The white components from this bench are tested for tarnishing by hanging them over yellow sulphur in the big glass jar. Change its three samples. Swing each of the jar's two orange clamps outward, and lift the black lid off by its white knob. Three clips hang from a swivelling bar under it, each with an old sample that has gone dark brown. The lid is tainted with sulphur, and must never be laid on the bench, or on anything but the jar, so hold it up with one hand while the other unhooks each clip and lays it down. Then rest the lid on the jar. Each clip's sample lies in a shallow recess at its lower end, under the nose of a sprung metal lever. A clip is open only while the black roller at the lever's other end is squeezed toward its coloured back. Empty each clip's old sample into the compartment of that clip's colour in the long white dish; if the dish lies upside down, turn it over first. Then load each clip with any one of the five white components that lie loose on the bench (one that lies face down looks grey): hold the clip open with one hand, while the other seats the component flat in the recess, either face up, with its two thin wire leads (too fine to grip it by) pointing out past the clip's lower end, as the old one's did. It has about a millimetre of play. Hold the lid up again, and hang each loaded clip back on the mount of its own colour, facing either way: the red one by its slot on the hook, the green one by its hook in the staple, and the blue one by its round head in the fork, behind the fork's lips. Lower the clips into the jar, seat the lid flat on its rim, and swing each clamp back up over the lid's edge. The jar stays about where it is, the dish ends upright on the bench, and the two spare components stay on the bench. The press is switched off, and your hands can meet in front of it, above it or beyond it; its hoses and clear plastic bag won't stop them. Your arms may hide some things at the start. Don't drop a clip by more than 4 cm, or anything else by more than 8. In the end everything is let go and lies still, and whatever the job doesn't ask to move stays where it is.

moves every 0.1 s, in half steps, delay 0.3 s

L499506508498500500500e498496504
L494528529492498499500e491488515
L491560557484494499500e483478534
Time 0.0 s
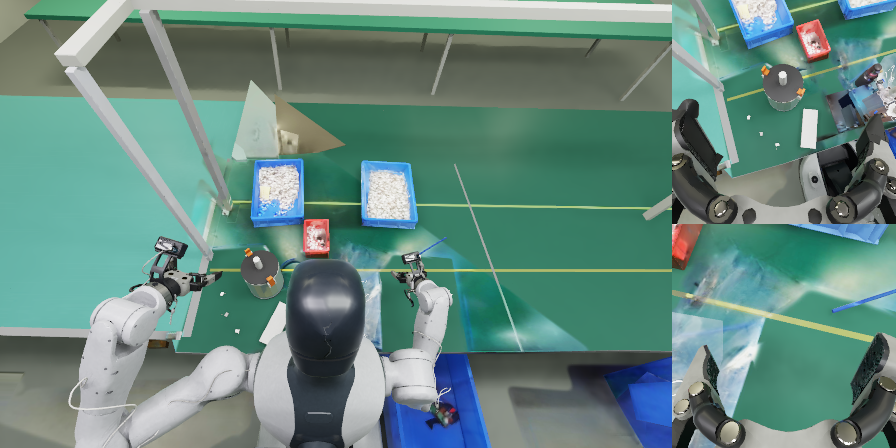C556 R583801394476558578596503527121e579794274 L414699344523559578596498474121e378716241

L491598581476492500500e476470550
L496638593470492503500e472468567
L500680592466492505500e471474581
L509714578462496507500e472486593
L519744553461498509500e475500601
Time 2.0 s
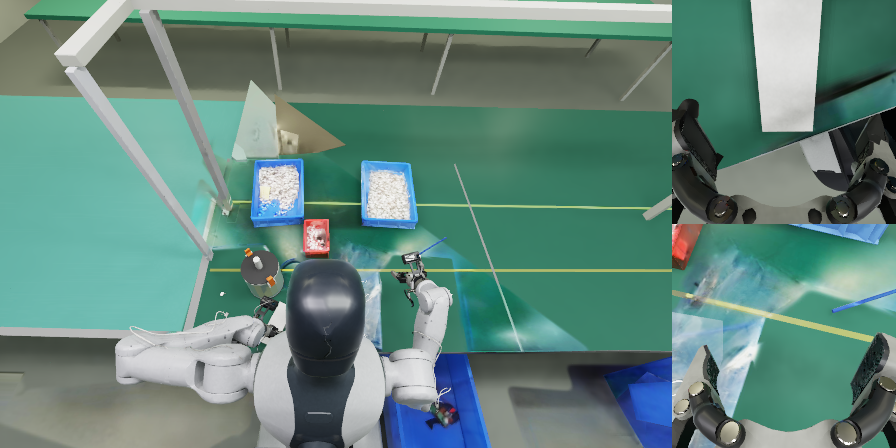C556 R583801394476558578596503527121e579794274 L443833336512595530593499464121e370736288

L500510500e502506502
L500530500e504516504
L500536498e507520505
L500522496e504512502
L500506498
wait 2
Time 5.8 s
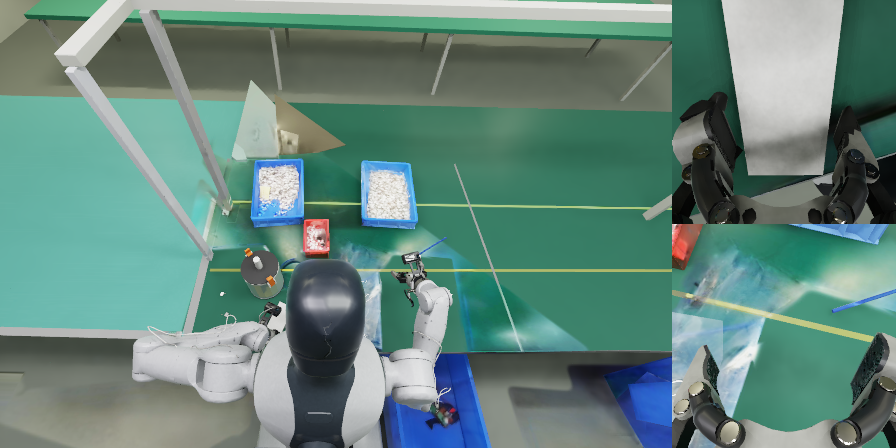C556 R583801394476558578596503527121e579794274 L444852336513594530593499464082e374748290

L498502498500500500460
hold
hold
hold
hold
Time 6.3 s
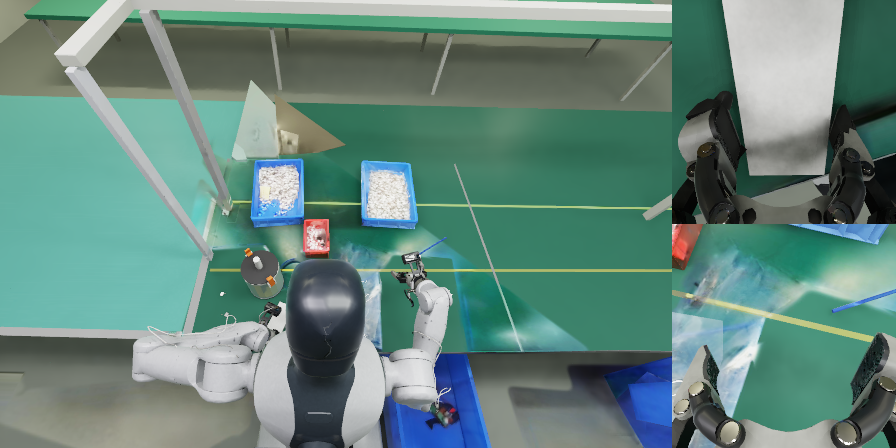C556 R583801394476558578596503527121e579794275 L444852336513594531593499464078e374748290

R491478507507494513478
R481454514512488527478
R484442520515488533483
R486442519517488533495
R481446518513488531500
R479448518511488531500
R472448519507486532500
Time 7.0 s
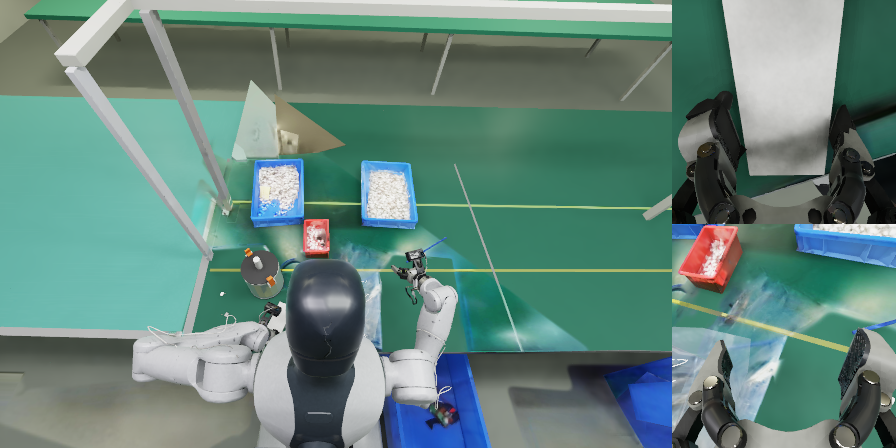C556 R579792397459545579591519537099e580794278 L444852336513594531593499464078e374748290

R468450519503486530500e527490530
R460452520497484530500e533486531
R453456518492482529500
R447458519488482527500
R441456519486480527500
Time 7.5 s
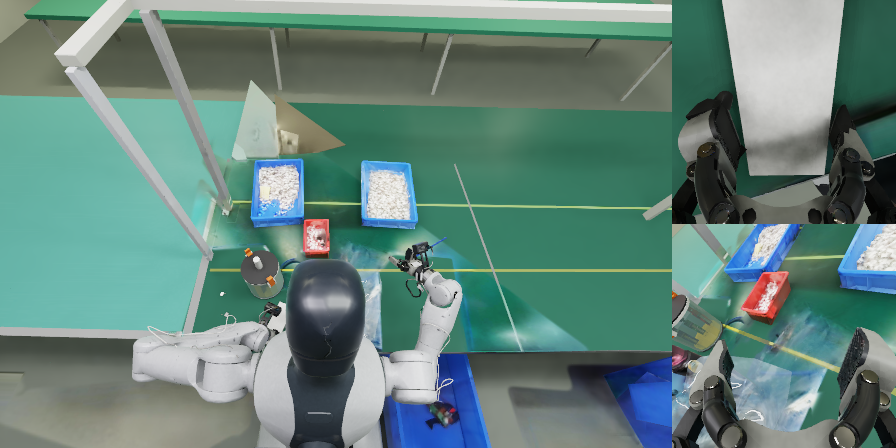C556 R571778401439525575577541549098e582792285 L444852336513594531593499464078e374748290

R437458518484480527500e528480540
R437462518482482528500e531478535
R439472515478484522500
R437470516476486524500
R435470514476488524500
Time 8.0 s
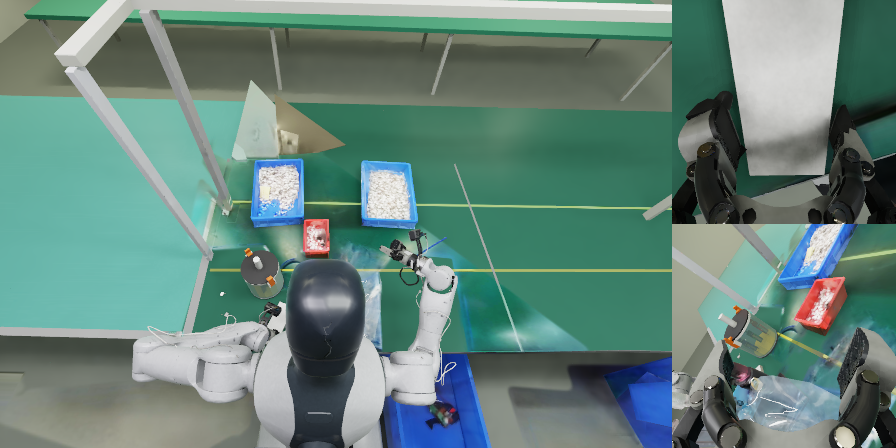C556 R556768405422515561554566553098e586789295 L444852336513594531593499464078e374748290

R431474512474488524500e503486532
R431476510472488523500e507484530
R435484510470490519500
R435480512470490521500
R431478512470490523500
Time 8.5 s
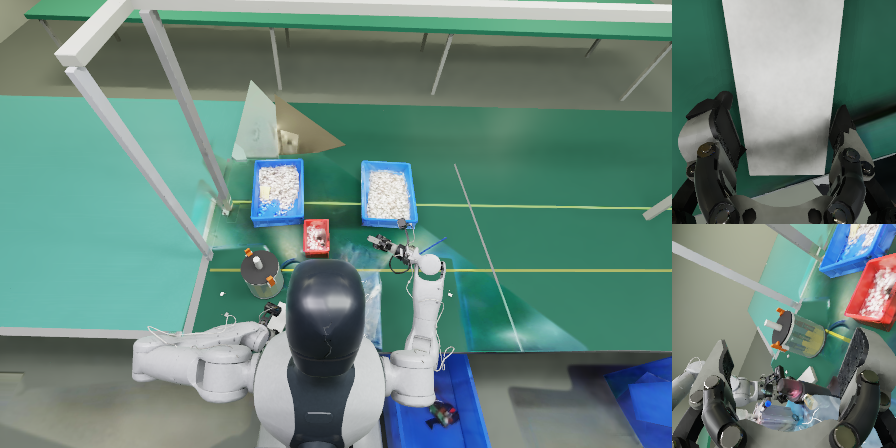C556 R540762408413509549531586539098e586786304 L444852336513594531593499464078e374748290

R435478510474492520500
R444480507477492518500e486492523
R455484508483494516500e494490519
R476496506491496507500
R480496504490496505500
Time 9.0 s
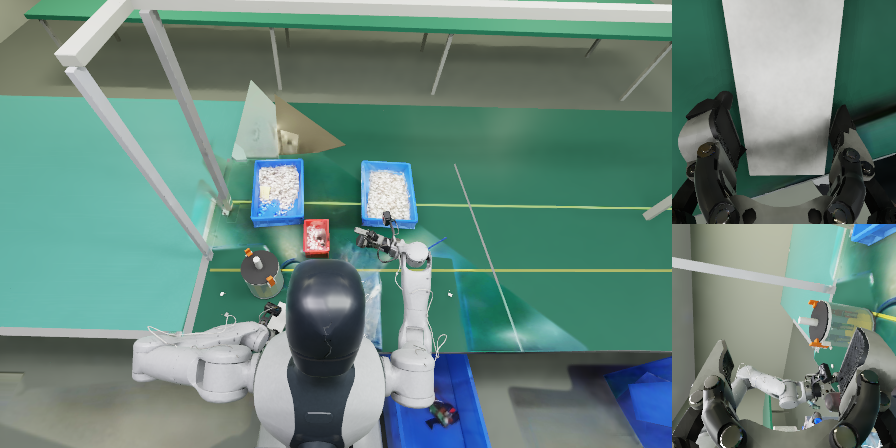C556 R525758410409505540513598516098e581784311 L444852336513594531593499464078e374748290

R478492504491496507500
R476490502493496507500
R482494502493498507500
R484494503493498507500
R484494503492498505500
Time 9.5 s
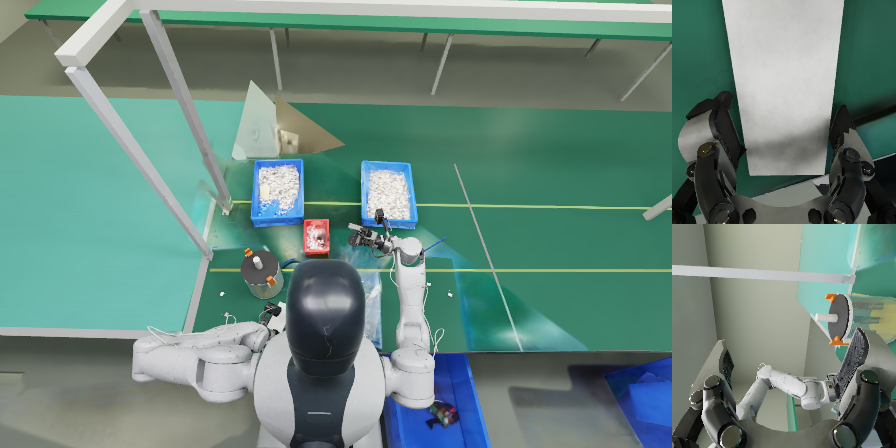C556 R519756412407502537505600506098e579783314 L444852336513594531593499464078e374748290

R484492503494498505500e503496506
R484492501494498505500e503496506
R492500501
hold
hold
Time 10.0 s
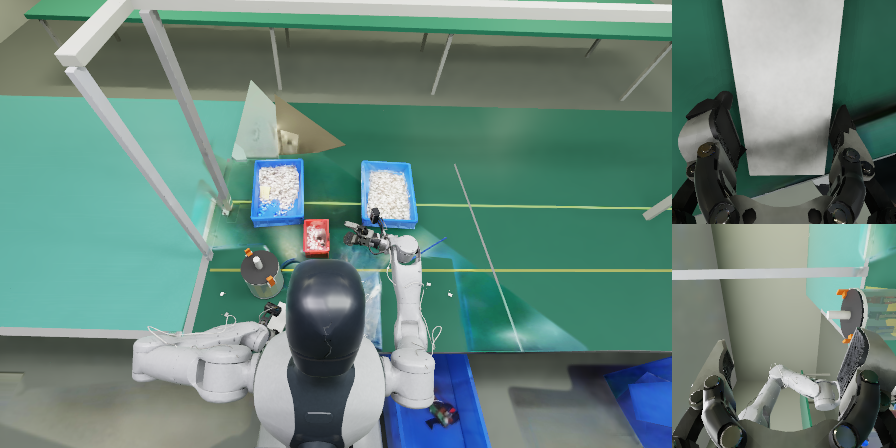C556 R515755412406500535500600500098e577782316 L444852336513594531593499464078e374748290

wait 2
L498470502e492482499
L496412502e479446492
L501392506e477436488
L503434510e487464493
L502480504
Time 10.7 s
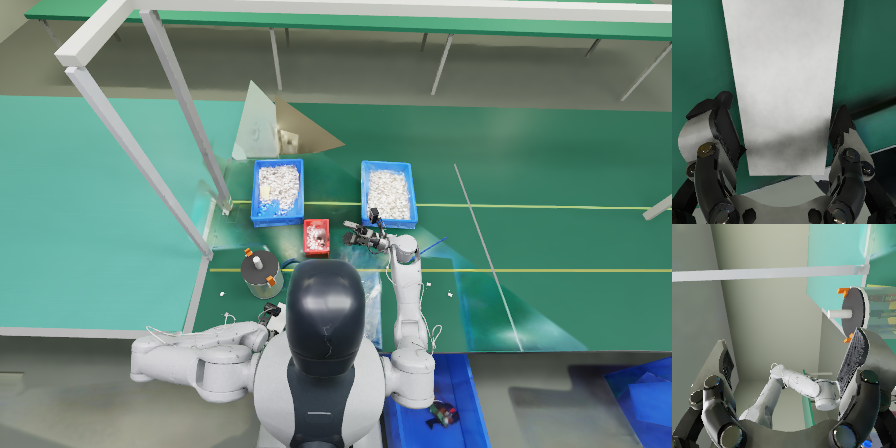C556 R514755412406500535500600499098e577782316 L443848335513595529593499464078e373746290

L500496502
L500496502
L500496504
L500498504
L500498504
L500496504
L500496504
L500498504
L500498504
L500498504
L500496504
L500496504
L505496506e500500500
L517490511499498492490e500502500
L534480517500494482490e500502498
L546470524502490476490e499502494
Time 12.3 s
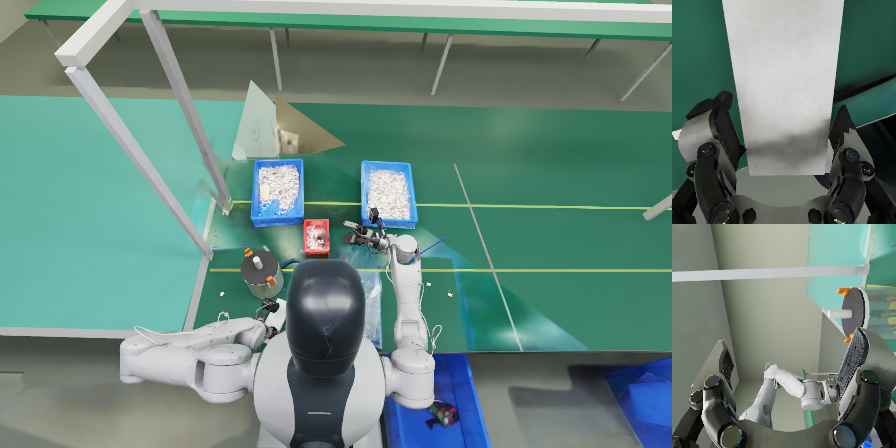C556 R514755412406500535500600499098e577782316 L444837335513595530593499464078e371739289

L557460531501488470490e501506494
L568446540503484462490e501506492
L571432550504480457490e501508490
L571418556504478453490e501508490
L566406564506476451490e501508488
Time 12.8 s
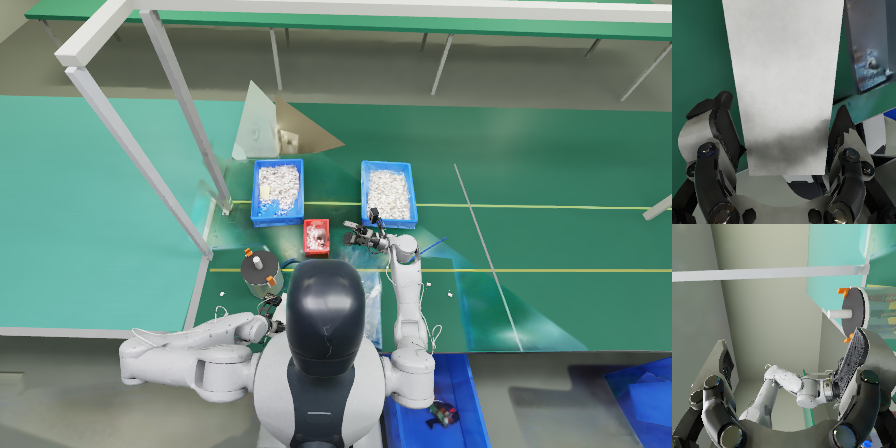C556 R514755412406500535500600499098e577782316 L454831341529590531594480471078e371740288

L556398569506474449490e501508488
L545390572506470449490e501506486
L529386574508468451490e501506486
L516386573508470453490e501504484
L502394568506470455490e501504486
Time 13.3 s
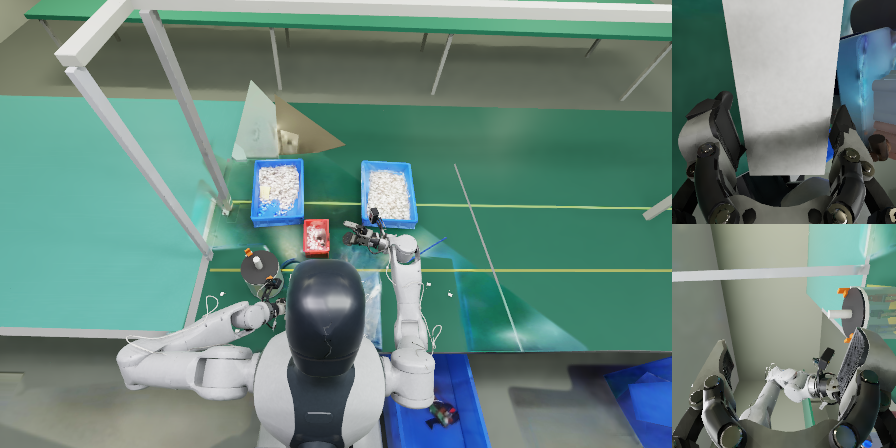C556 R514755412406500535500600499098e577782316 L470809356556570543581442490078e371742285

L491402563505472461490e501504486
L486414551503476468490e501502488
L486426541504480472490e499502490
L487446529504484480490e499500492
L491468517503490488490e500500496
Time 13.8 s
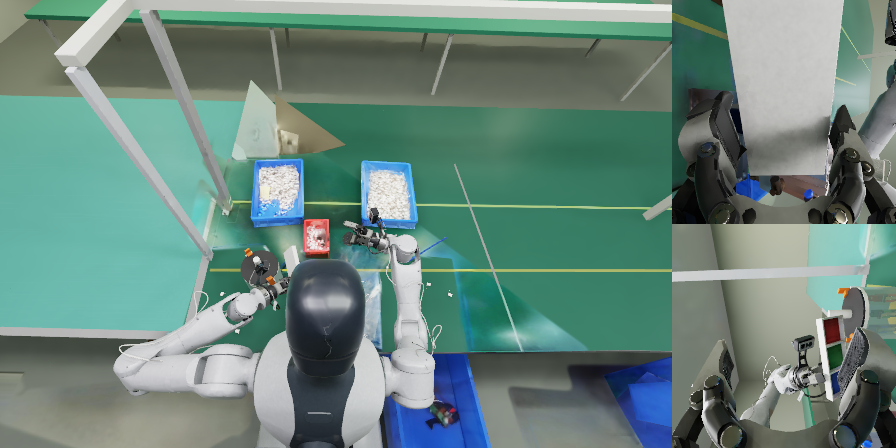C556 R514755412406500535500600499098e577782316 L471783373564544562553415505078e371743281

L499486506502496496490e500502498
L500494502
L502494500
L502494500
L502494500
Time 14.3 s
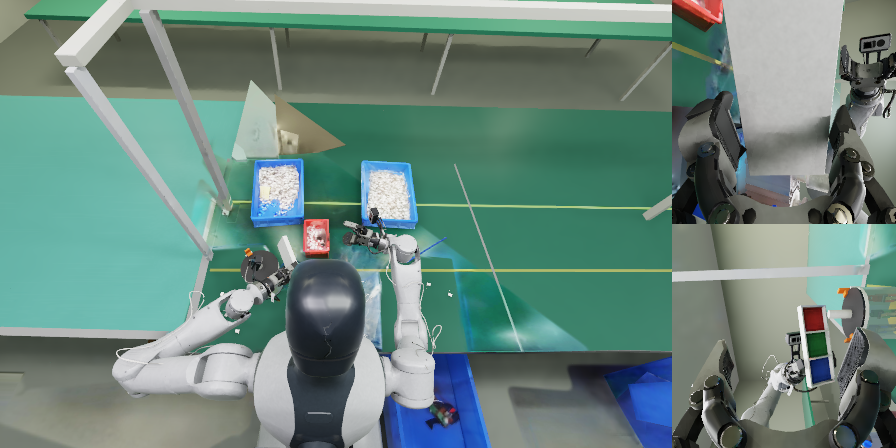C556 R514755412406500535500600499098e577782316 L468774378563535570541409509078e371743280

L502496500
L502496500
L502496500
L502496500
L502496500
L502496500
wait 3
L501498510500502496490e502508504
L507496532497504488490e513532513
L517490559496508476490e527560532
L539478577497516468490e543580554
L565462583499524462490e559584579
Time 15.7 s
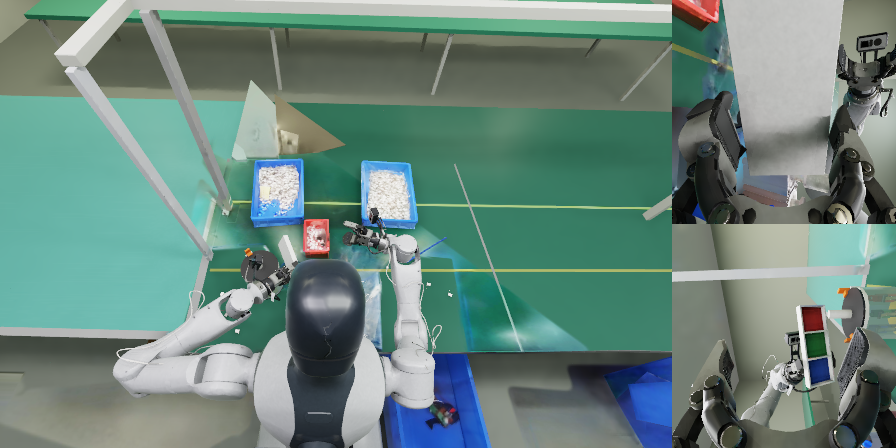C556 R514755412406500535500600499098e577782316 L469773379564534569539408508078e372745282

L593444576500532460490e573576602
L612430558503540464490e582556613
L616426538504540472490e582534609
L598432521506534479490e568514592
L565454508505524488490e543502558
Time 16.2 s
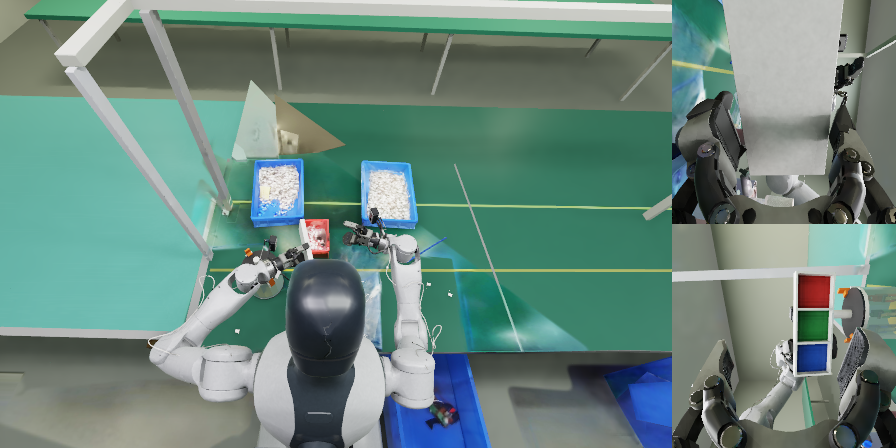C556 R514755412406500535500600499098e577782316 L485766396585513552512401506078e384762297

L527482506502510496490e518498526
L504498504
hold
hold
hold
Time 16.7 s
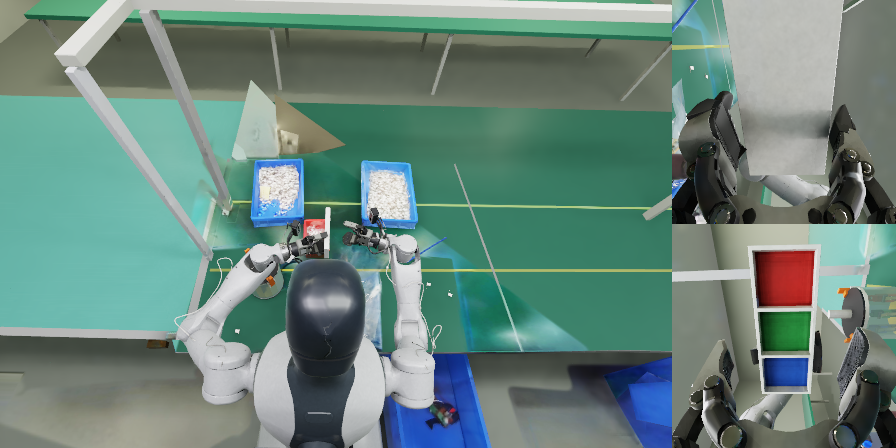C556 R514755412406500535500600499098e577782316 L502754400594500533500400501078e397766314

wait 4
R475500510
R455498518
R447496517498498502500
R469496509
R475498508
R475498510
R473498508
